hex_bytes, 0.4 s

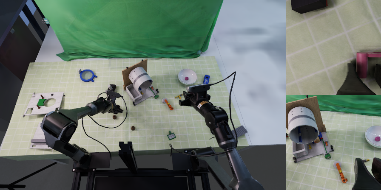R 215 679 393, -25 55 80, 97 7 25, 17. L -169 917 421, 10 94 33, 94 3 -35, 32. Camera 934, 0 87 49, 100 0 0

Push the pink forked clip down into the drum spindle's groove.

800800800800800800D23800800800800800800AC8
